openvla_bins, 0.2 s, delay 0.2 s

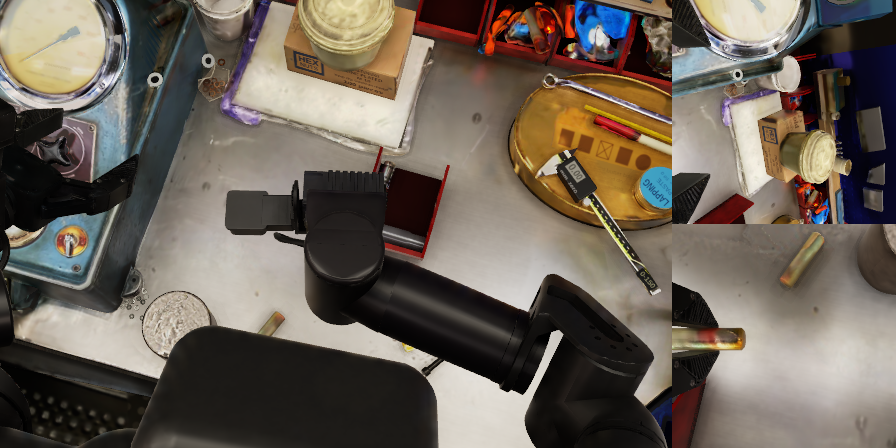R -1 49 1122, -1 31 95, 5 -95 31, 21. L -263 -102 960, 46 -46 76, 84 50 -20, 103. Camera 1156, 0 -30 -95

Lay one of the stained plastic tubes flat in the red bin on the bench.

153 105 131 128 133 144 23 128 128 128 128 128 128 255
